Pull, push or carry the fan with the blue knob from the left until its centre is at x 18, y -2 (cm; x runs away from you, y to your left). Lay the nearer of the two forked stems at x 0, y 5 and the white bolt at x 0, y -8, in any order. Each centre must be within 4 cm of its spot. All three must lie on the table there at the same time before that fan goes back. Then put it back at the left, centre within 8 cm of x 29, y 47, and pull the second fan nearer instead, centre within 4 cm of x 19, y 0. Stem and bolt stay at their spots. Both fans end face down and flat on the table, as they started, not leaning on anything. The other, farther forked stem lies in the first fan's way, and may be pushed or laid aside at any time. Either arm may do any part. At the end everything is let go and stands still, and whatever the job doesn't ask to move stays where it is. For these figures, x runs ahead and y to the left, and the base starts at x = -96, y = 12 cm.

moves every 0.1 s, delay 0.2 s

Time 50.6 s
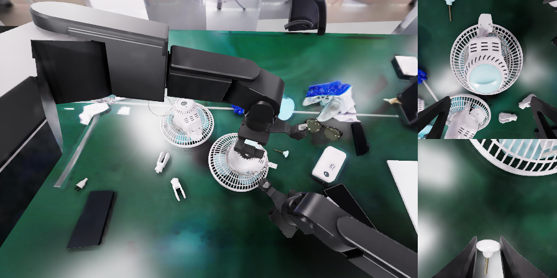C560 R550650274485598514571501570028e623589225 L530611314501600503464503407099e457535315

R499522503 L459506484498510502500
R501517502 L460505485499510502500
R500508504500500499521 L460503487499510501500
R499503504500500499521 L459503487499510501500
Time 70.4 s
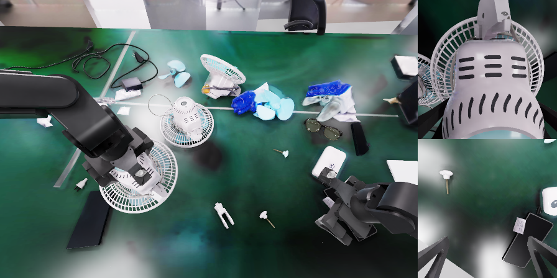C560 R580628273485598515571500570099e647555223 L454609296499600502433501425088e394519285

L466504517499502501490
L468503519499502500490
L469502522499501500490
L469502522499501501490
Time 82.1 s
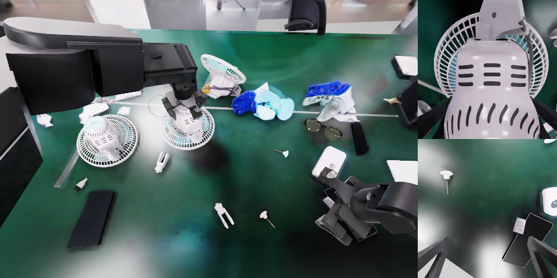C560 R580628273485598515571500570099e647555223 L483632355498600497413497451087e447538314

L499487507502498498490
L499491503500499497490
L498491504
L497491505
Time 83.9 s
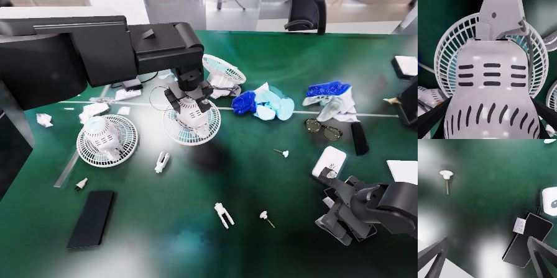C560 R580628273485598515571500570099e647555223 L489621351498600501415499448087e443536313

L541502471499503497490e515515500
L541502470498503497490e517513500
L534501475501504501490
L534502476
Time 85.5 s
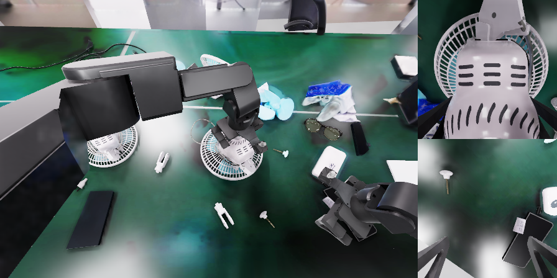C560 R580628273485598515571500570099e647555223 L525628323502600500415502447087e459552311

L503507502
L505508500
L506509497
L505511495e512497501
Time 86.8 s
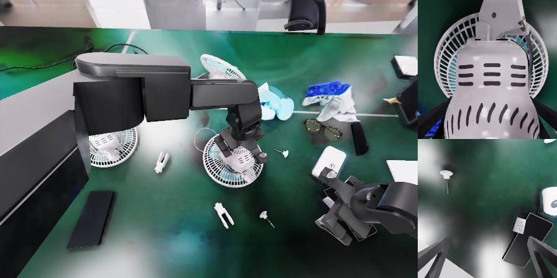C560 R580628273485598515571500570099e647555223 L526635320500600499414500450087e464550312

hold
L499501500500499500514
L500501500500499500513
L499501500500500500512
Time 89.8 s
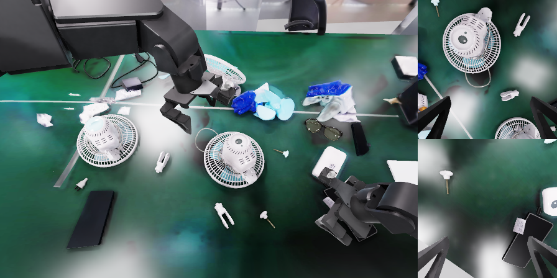C560 R580628273485598515571500570099e647555223 L499594320520597486444500417099e423522308

L500498499
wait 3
L491502502499492501500
L482503504499484501500
L472506504499481502500
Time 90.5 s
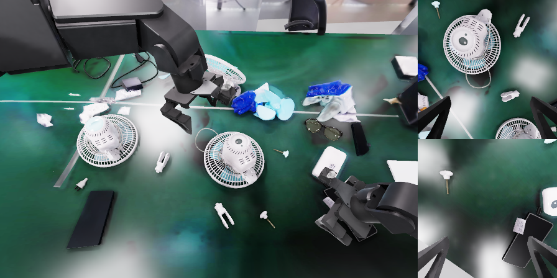C560 R580628273485598515571500570099e647555223 L500593320521597486445500417099e422522307

L470509502498480502500
L473510500497481502500
L473511497497482502500
L472512497497481502500
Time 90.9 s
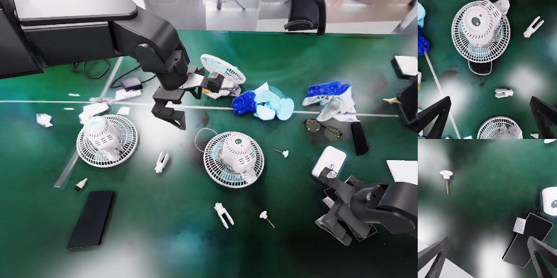C560 R580628273485598515571500570099e647555223 L492593324524597493470501405099e413522302

L473511497496481501500
L473512498497481502500
L474511498497481502500
L474510497496482501500
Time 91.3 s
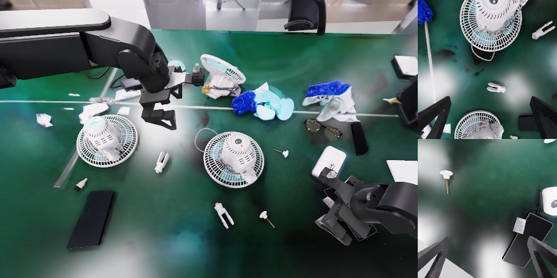C560 R580628273485598515571500570099e647555223 L482595326524597499498499400099e405523296

L474510498497482501500e481510481
L474510500498481501500e482511481
L475509499498480500500
L475507500498481501500
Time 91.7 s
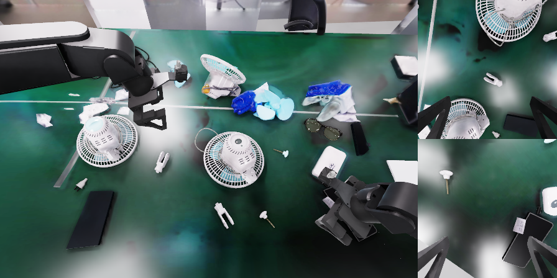C560 R580628273485598515571500570099e647555223 L472598327522597503525498403099e398524290

L476506501498481501500
L476508500497481500500
L476508500497481500500
L474508500498480501500
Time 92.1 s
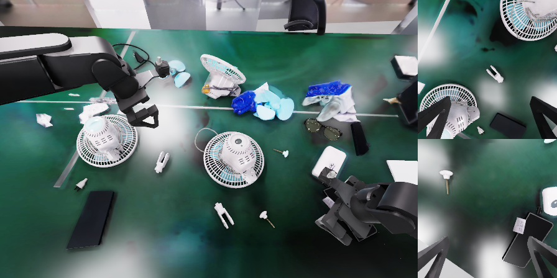C560 R580628273485598515571500570099e647555223 L463600329520598508551497414099e392526284

L476508500498481501500
L476508499498482500500
L476508501498481501500
L475508501498480501500e492509487
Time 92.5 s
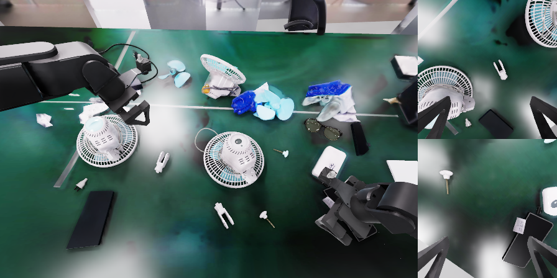C560 R580628273485598515571500570099e647555223 L454602331516598512573497432099e389527279

L476508501498481500500e493509488
L475509500498481500500
L473508502498480501500
L473507503498480501500
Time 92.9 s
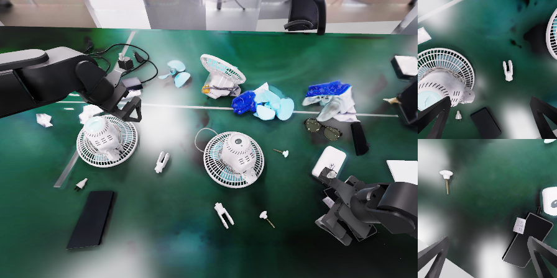C560 R580628273485598515571500570099e647555223 L445604332511598515589496454099e386529275

L472509503498480501500
L470509504498479501500
L470509504498479502500
L471509504498479502500
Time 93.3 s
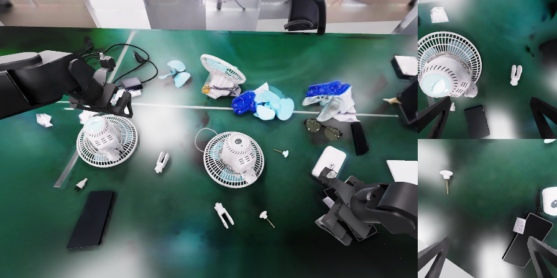C560 R580628273485598515571500570099e647555223 L436605334507598516598497480099e385530273

L472509503498479501500
L471509503498479501500e499511495
L471509503498480501500e499511495
L472510504498480501500
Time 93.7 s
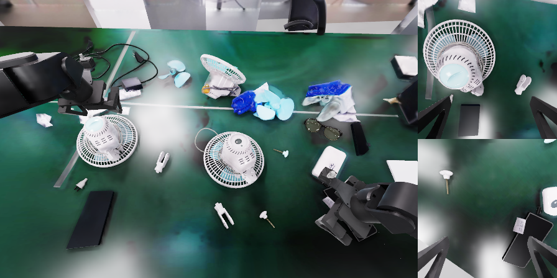C560 R580628273485598515571500570099e647555223 L426607336501599516600498509099e385532272

L474510505498479501500
L476512505499480501500
L484514504498484500500
L491514502498488500500
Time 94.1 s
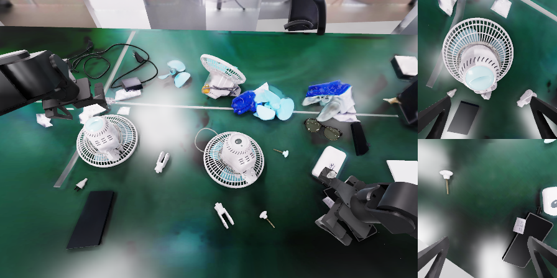C560 R580628273485598515571500570099e647555223 L414608337494599515593500537099e384534270

L496513503499493500500
L499515501498496499500
L500515499498496499500
L500514499499496500500
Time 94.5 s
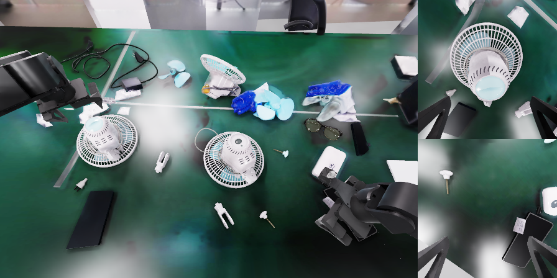C560 R580628273485598515571500570099e647555223 L410612339492599513586501550099e385537271

L502511500
L504511500
L504512500
L503513499
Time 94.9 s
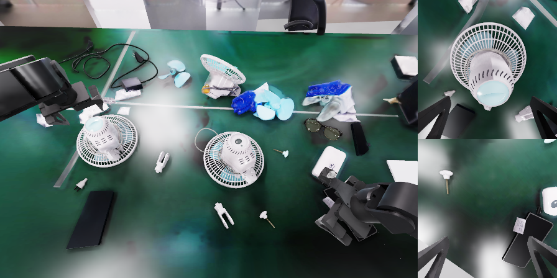C560 R580628273485598515571500570099e647555223 L409614339491599513584501554099e386539271

L503511498
L504508499
L504506500
L504506500
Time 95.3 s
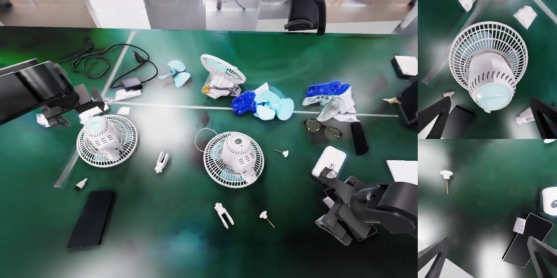C560 R580628273485598515571500570099e647555223 L409616339490599513584501554099e386540272

L504506499
L504506499
L503505499
L501502500
hold
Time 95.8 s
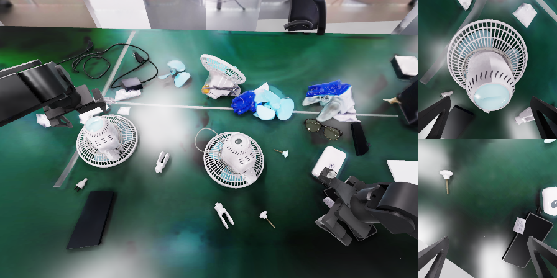C560 R580628273485598515571500570099e647555223 L410617339491599512584501554099e386540272

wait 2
L500508500
L499516500
L499523498
L498524498
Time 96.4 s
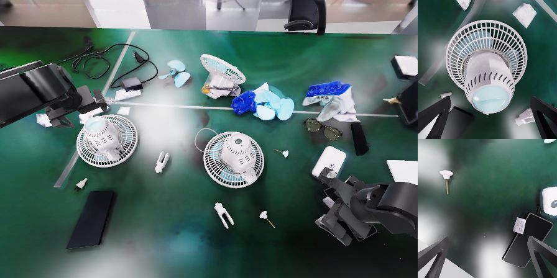C560 R580628273485598515571500570099e647555223 L410619339491599512584501554099e387542272

L498523500
L498522500
L499514499
L499511499
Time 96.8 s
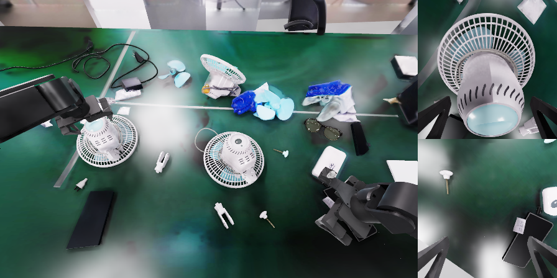C560 R580628273485598515571500570099e647555223 L410628339491599512585501553099e389546273

L498511501
L499509500
L499507498
L499504500
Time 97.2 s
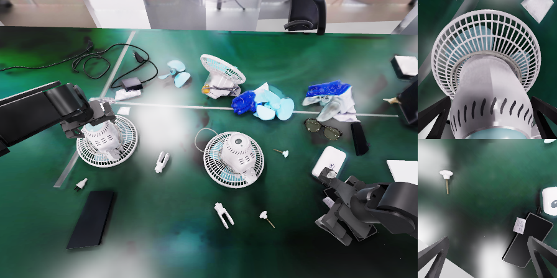C560 R580628273485598515571500570099e647555223 L409633339491599512584501554099e390549273

L499503501500500500460
L500502500499500500460
L500501500500500500460
L500500500500500500460
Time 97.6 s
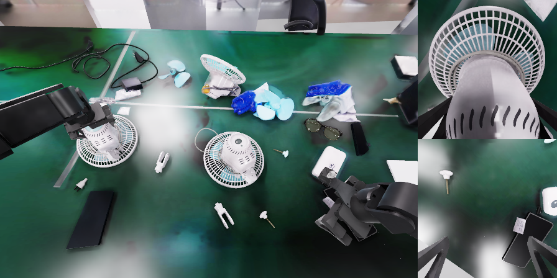C560 R580628273485598515571500570099e647555223 L409635339491599512584501554087e391550273

L500501500500500500460
L500492500
L500483500
L500484500
L499485505
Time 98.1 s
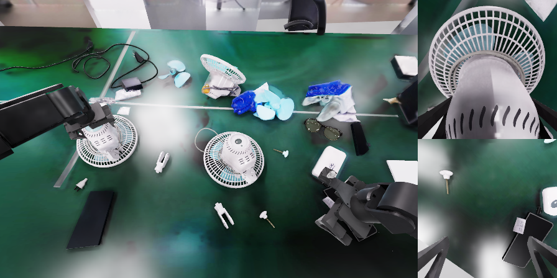C560 R580628273485598515571500570099e647555223 L409635338491599510584502554087e391550274

L494486507
L492486506
L492487506
L492487506
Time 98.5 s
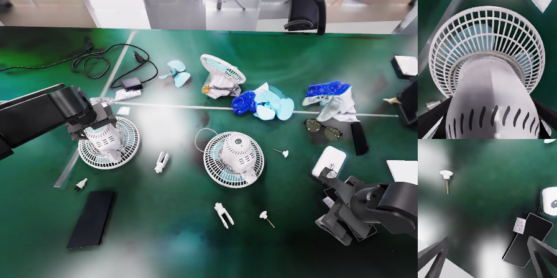C560 R580628273485598515571500570099e647555223 L411634337493599509585501553087e391550274

L493490505
L497495502
hold
hold
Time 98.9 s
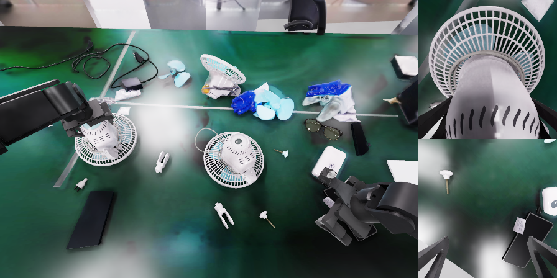C560 R580628273485598515571500570099e647555223 L410631338492599511584501554087e390548273

hold
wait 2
L499501499501501498490
L498503498502501496490
L496505496502500495490
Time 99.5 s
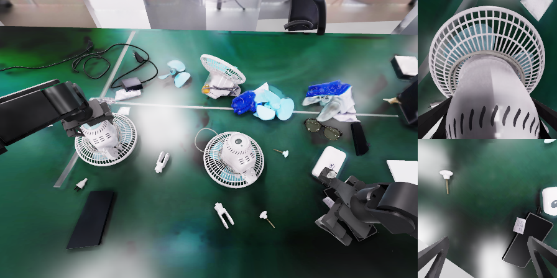C560 R580628273485598515571500570099e647555223 L410631339492599512585500553087e389548273

L495507495502499495490
L496507496501499497490
L495506497501499498490
L495506498
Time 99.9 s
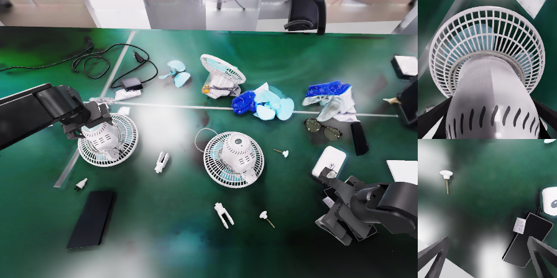C560 R580628273485598515571500570099e647555223 L410633338498599515586494551087e388548270

L493506496
L493504497
L495503498
L496502500
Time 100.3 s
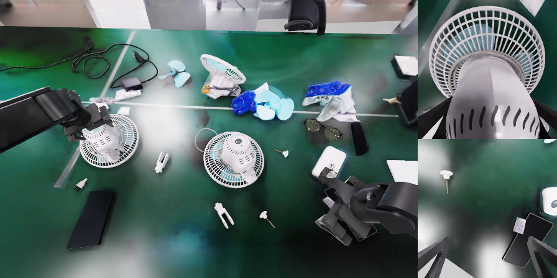C560 R580628273485598515571500570099e647555223 L410634337500599516586492550087e388549269

L496502499
L496502499
L497502499
L497501499
hold
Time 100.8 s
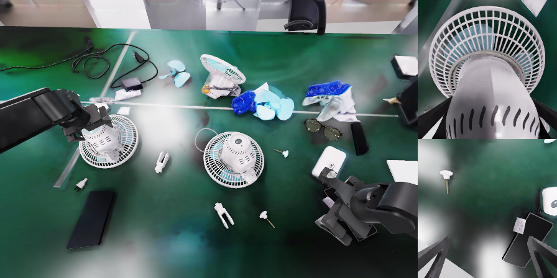C560 R580628273485598515571500570099e647555223 L409635337500599516586492551087e387549269

hold
hold
L499501500500500500514
L499501500500500500513
L500500500500500500512
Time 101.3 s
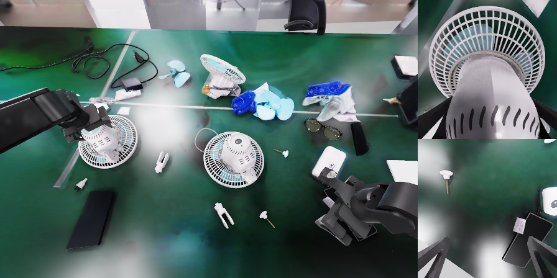C560 R580628273485598515571500570099e647555223 L409635337500599516585492552087e387549268

L501502498
L502503498
L502503498
L502502499
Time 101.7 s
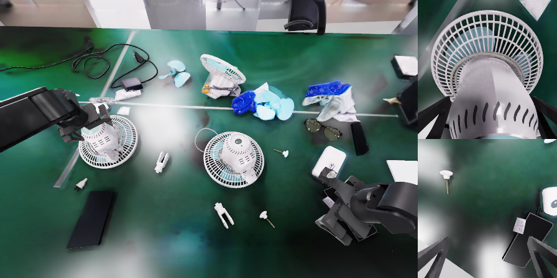C560 R580628273485598515571500570099e647555223 L408634337500599516585492552099e387549268

L502495499
L502487499
L501476499
L499468499
L500466499
L501467499
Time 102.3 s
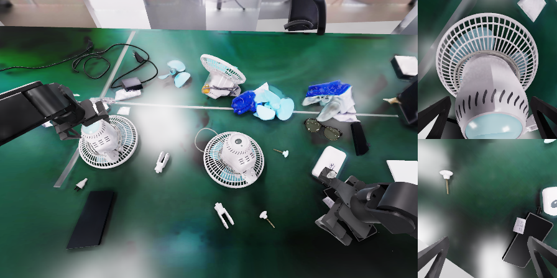C560 R580628273485598515571500570099e647555223 L408628337500599515584492553099e386546268

L503468498502504502500
L502467496504506505500
L503468491506508506500
L506470486506509506500
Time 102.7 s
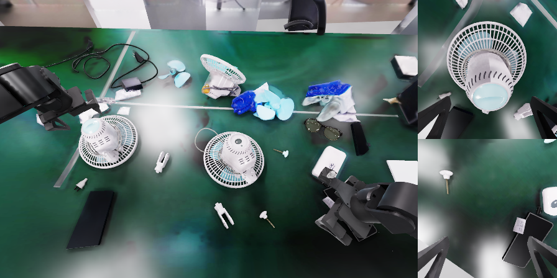C560 R580628273485598515571500570099e647555223 L407615337498599517585493552099e383539265

L506472481505509507500
L509473480505509506500
L510473480506510506500e491490480
L509473479506510507500e492490480
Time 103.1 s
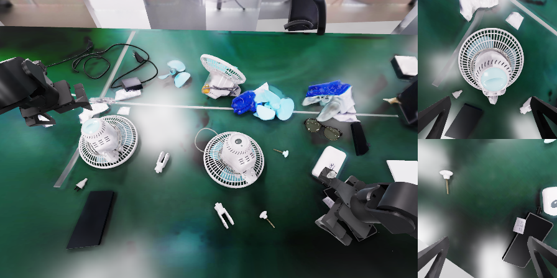C560 R580628273485598515571500570099e647555223 L407604332491597525590497543099e379533259

L509486484503505502500
L506495493501503501500
L503501498
L502501499
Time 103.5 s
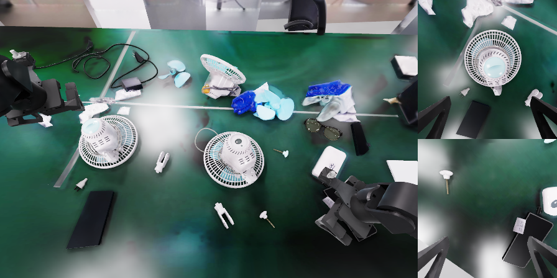C560 R580628273485598515571500570099e647555223 L409595326487594532594501535099e376529254

L503501499
L502501499
L503501499
L502502499
L502501500
hold
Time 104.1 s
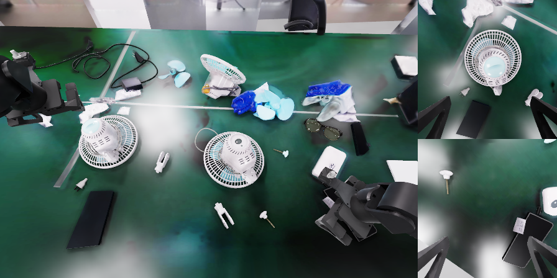C560 R580628273485598515571500570099e647555223 L409595326487594532594501535099e376529254

hold
hold
hold
hold
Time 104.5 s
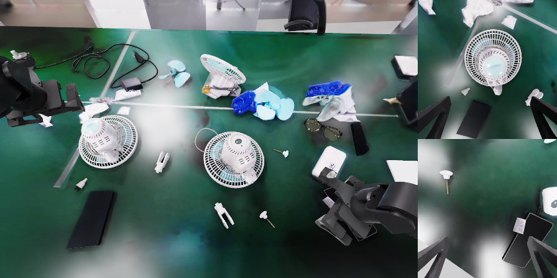C560 R580628273485598515571500570099e647555223 L409595326487594532594501535099e376529254

hold
hold
hold
hold
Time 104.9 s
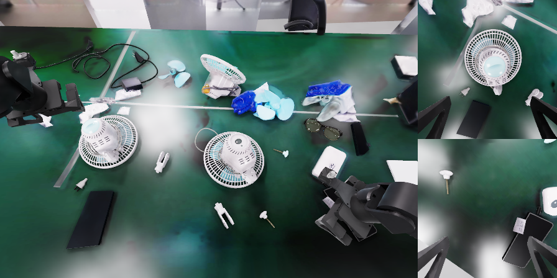C560 R580628273485598515571500570099e647555223 L409595326487594532594501535099e376529254

hold
hold
hold
hold
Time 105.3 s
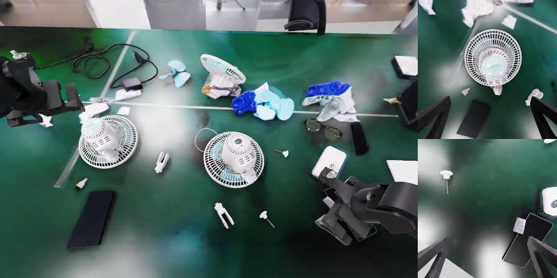C560 R580628273485598515571500570099e647555223 L409595326487594532594501535099e376529254

done
